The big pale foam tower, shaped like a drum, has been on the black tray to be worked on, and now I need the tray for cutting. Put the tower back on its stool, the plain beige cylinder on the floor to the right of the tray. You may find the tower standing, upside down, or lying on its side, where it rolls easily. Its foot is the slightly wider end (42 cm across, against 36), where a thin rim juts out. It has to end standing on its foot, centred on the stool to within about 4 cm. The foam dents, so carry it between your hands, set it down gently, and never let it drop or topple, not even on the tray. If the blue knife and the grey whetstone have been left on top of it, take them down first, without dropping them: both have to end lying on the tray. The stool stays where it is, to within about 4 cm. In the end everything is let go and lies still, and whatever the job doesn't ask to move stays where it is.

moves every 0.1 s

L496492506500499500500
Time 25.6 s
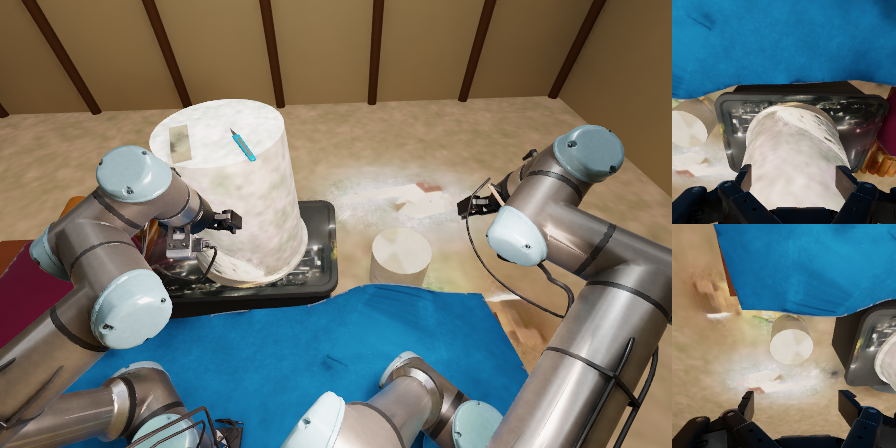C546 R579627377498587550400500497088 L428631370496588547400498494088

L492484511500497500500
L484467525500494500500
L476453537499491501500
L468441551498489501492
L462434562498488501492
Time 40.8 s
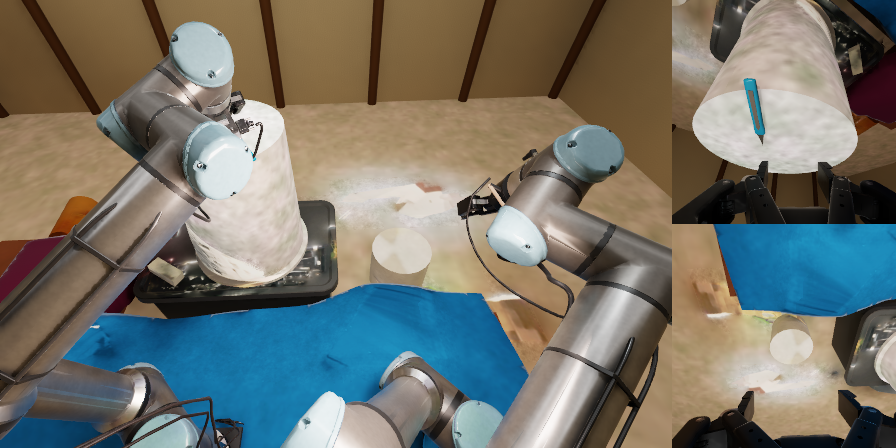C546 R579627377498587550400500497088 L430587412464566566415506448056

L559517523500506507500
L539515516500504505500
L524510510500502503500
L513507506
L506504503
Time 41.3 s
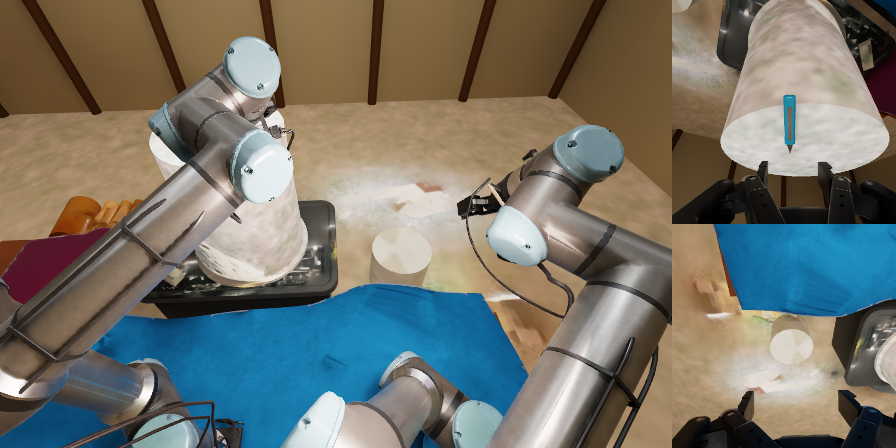C546 R579627377498587550400500497088 L442591417463564567413502451056

L503503502
L502502501
hold
hold
hold
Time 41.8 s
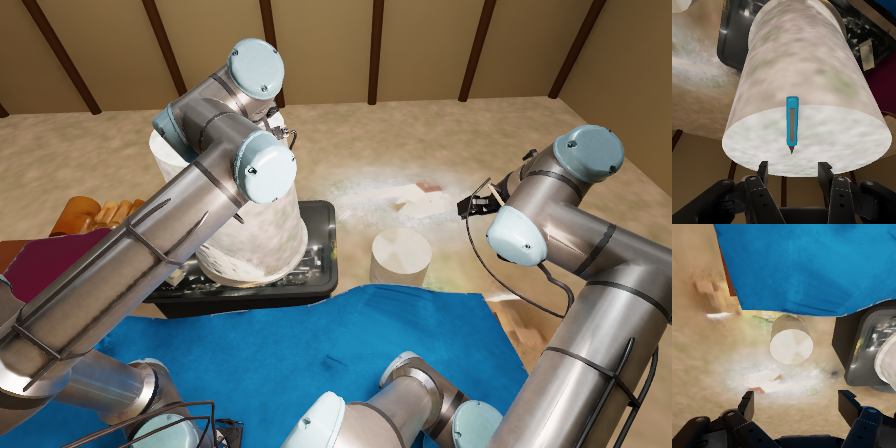C546 R579627377498587550400500497088 L442591417463564567413501451056

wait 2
L497510503
L494519507
L491531511
L488540515
L488543516
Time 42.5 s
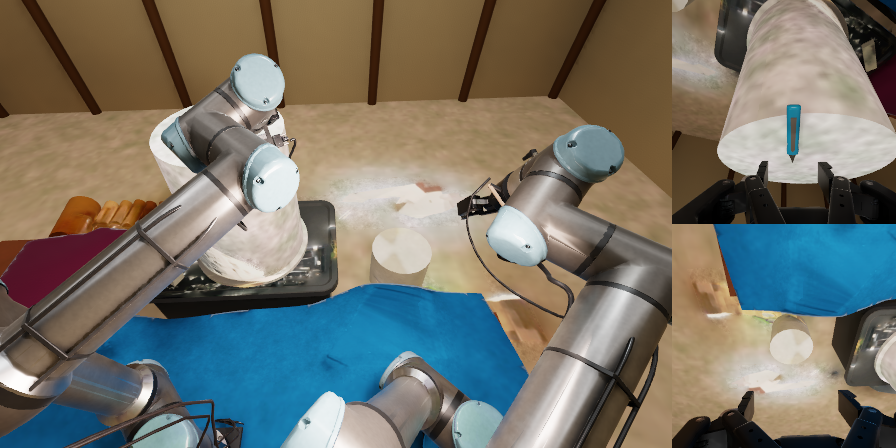C546 R579627377498587550400500497088 L441598420463564567413501451056

L488543516
L490536514
L492530511
L494522508
L496516506
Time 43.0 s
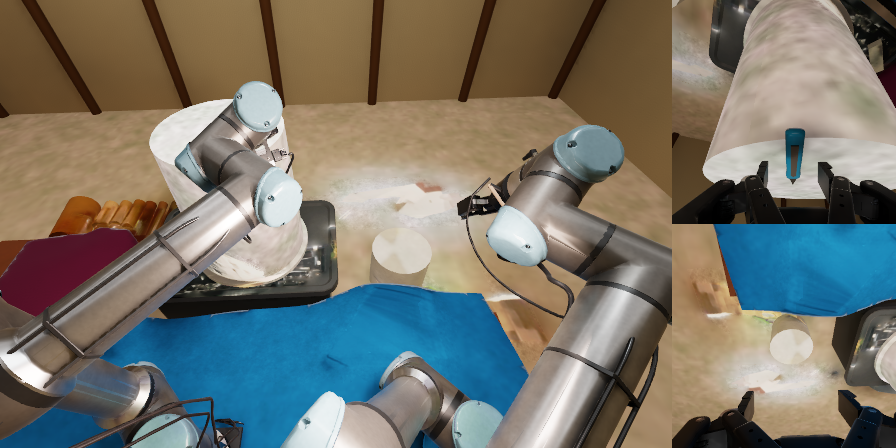C546 R579627377498587550400500497088 L438608424463564567413501451056

L497509504
L498505502
L499503501
hold
L499501500500501500460
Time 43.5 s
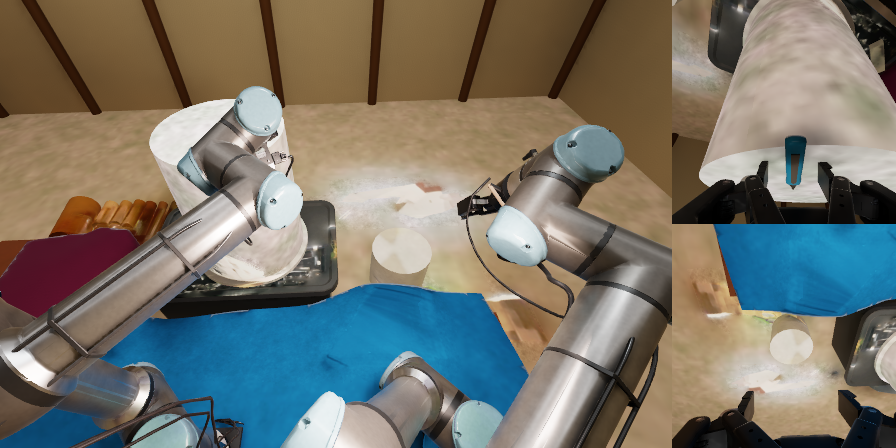C546 R579627377498587550400500497088 L438610424463564567413501451056

L499500500500501500460
L499500500500501500460
hold
L500501500499500500460
L501501500499500500472
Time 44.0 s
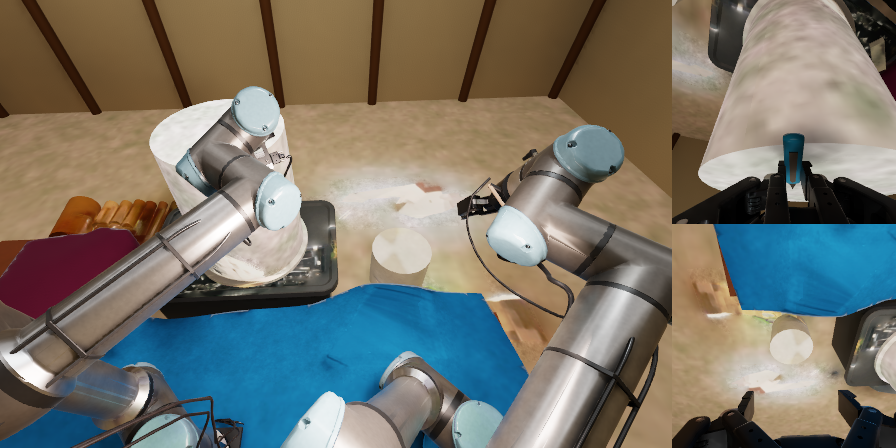C546 R579627377498587550400500497088 L438610424464564568412501452019

L501501500499500500481
L501501500499500500481
L501501500500500500481
hold
hold
hold
